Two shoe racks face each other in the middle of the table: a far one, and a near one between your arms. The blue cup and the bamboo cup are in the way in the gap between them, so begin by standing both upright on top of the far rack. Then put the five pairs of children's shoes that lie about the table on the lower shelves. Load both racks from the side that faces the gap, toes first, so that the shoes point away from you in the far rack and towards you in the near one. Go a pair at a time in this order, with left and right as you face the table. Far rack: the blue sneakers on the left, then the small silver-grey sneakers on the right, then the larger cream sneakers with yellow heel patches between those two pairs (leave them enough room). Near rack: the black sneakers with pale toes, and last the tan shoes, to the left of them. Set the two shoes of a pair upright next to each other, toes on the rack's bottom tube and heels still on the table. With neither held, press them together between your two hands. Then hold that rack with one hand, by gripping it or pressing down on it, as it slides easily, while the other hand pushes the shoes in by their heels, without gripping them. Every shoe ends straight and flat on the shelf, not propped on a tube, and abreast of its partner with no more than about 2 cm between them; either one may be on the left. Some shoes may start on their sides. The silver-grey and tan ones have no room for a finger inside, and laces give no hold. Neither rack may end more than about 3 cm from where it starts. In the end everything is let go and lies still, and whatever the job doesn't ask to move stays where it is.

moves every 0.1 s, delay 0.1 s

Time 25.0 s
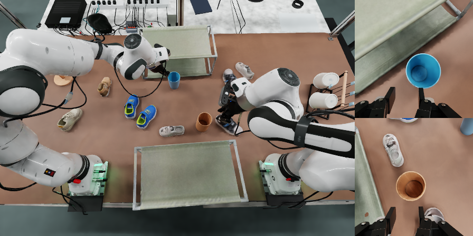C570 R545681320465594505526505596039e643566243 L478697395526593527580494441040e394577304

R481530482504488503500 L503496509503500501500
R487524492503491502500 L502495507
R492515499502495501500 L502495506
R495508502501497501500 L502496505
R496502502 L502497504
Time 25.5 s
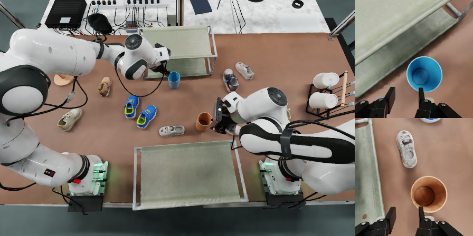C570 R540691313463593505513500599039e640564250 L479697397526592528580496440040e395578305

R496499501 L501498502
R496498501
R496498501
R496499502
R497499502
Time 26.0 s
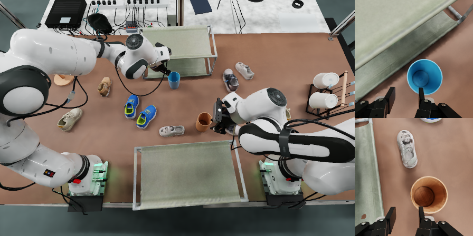C570 R540691314462592505512500599039e640564251 L479696398526592530580497440040e395578305

R498500501
R498500501
R498501500
hold
hold
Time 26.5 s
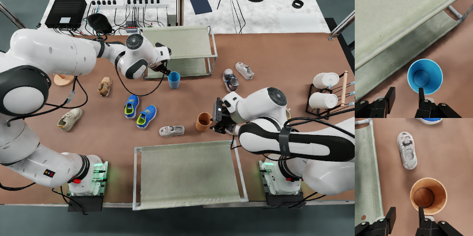C570 R540691314461592505512500599039e640564251 L479697398526592529580497440040e395578305

hold
hold
hold
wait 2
R498504501 L502505502
R496510501 L503511504
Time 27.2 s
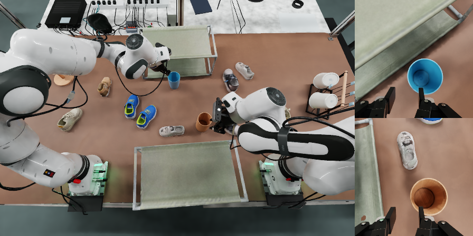C570 R539691314462592505512500599039e638564252 L479697398526592529580497440040e395578305

R490525502 L508526510
R484539503 L512539515
R482544504 L515543518
R482545505 L516543518
R484537505 L515534516
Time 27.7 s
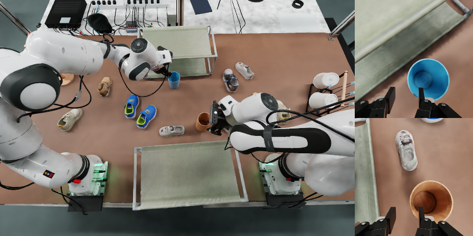C570 R536701314461592505512499599039e629563261 L481708401524593528580497440040e399583310

R486527505 L512524514
R489514503 L509512510
R492504502 L506503507
R495498500 L504498505
R497495499 L502497503
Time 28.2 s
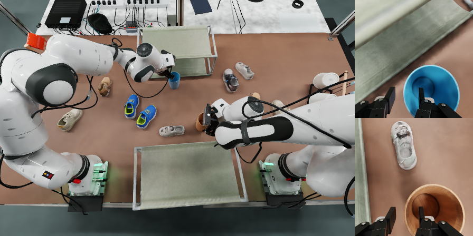C570 R533709316463593504512500599039e617565270 L483715403525593528580497440040e402589315

R498495499500500501460 L501498503502500498460
R499495499500500501460 L501499501501500499460
R500496499500500501462 L500500500501500499460
R501496499500500501479 L499501499500500500476
R501496499500500501488 L499501498500500500491
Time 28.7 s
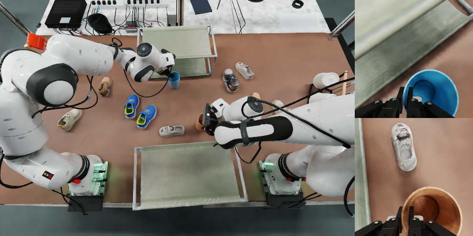C570 R532709316462592504512500599012e617565270 L484714404526592529580497440008e402589315

R501496499500500501488 L499501498500500500493
R501496499500500501488 L499501498500500500493
R500496499 L499501498500500500493
R501497500 L499501498
R501498499 L499501498
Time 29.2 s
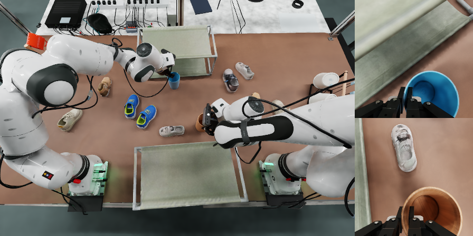C570 R532708316461592505512500599012e617565270 L484714405526592530580497440007e402589315

R502499499 L499501498
R502501498 L499501498
R502497498 L499498498
R502494498 L499494498
R502482499 L499483498
R503473500 L499471498
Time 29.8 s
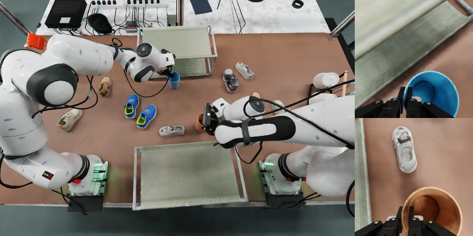C570 R531707315461592504511500599012e619564268 L484714405526592530580497440007e402589315

R504465500 L499460498
R506461500 L498452497
R507468500 L497456495
R507476500 L495464495
R506488500 L495476494
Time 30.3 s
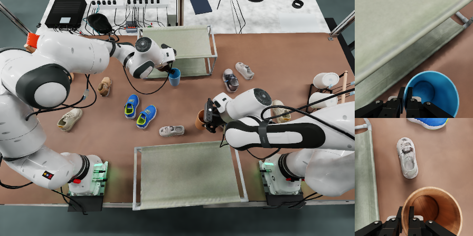C570 R531694315459591503510501599012e629563261 L485703406525591532580499440007e401585312

R505497501501501497490 L495486494497500499493
R504502502501502497490 L496491494496500499493
R503504502500502497490 L496492494496500499493
R502503502500502497490 L497491495497500499493
R501503502501502498490 L498490495497500499493
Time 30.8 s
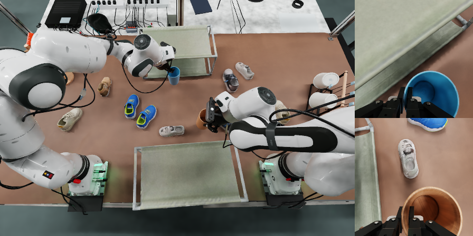C570 R532692315459591503510501599012e633563259 L484701405525591531580498440007e399584311

R500502502 L498490495
R500502502 L498492497
R500501502 L498495498
R500501502 L498499499
R499501502
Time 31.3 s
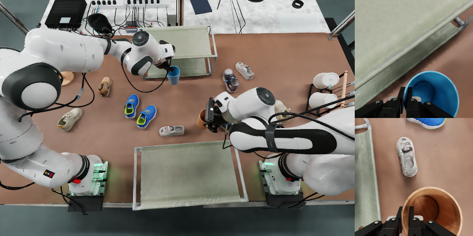C570 R532693315461592504512500599012e632563258 L484699404526592529580496440007e398583310

L500502500
hold
L501500501
L502500502
L502500502
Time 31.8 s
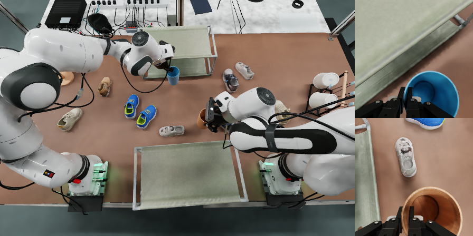C570 R532693315461592505512500599012e632563258 L483699404526592529580496440007e398582310

L502500502
L502500502
L502500502
R499496500 L502495502
R499491501 L502489502
R497477511 L501474501500500501493
R496464520 L501459500
R493449538 L498438498498499506493
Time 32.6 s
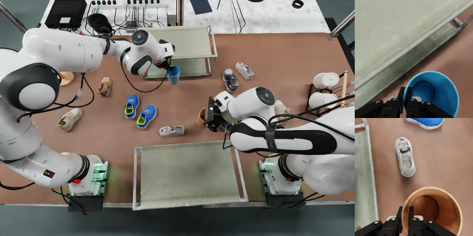C570 R532691318462592506512499599012e632563258 L484695404526592529580496440007e397581307

R492439553499501501490 L495423496496497509493
R491437568498504501490 L489411502495493513493
R490439577498506500490 L485407508494488514493
R489446582498508500490 L479415526496482513493
R486454585497509500490 L474427542498478512493
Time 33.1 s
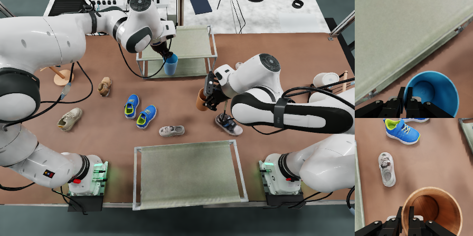C570 R529670342462592510518497598012e631563260 L479663403511597524584504446007e395576301

R483463588496510499490 L467448564501476508493
R482469591495510499490 L463465581504475505493
R481472594495511499490 L462486594506476501493
R482473596496511500490 L462500600508477498493
R483475597496512500490 L463514598508480495493
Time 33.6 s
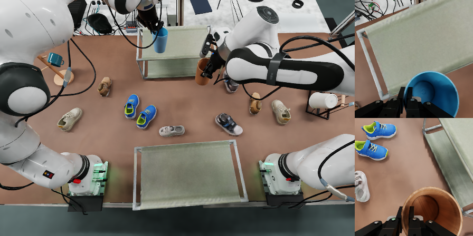C570 R526658370464592514531498595012e624564273 L466645422503597526594506466007e396579306

R484476598496512500490 L464522594508481493493
R484478598496512500490 L472531580508484492493
R484479599497512500490 L480537565507487492493
R485484597497512500490 L491539544505490494493
R485488595497511500490 L498537528503492496493
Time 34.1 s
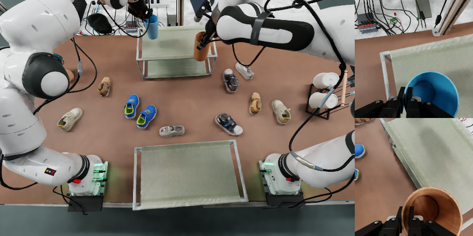C570 R523649409467592519548499587012e613574298 L452655452507594534599499484007e395591320

R487495588497510501490 L502530517502494498493
R487500583498509501490 L503525511502495499493
R489508572498507501490 L502520508502496500493
R490514563499504500490 L500519506501496500493
R491519545 L499515505501496500493
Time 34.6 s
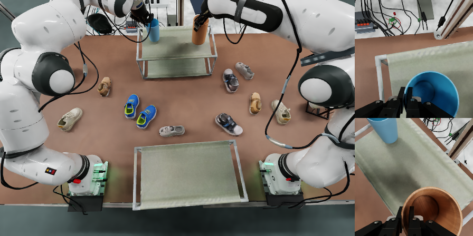C570 R521651434468593521559502581012e605589317 L452663454508593535599497485007e395594323

R492521531 L499511505501496500493
R493518517 L499509505502496500493
R495513507 L498507505502496500493
R497507503 L498507505501496501493
R497503502 L497507504501495501493
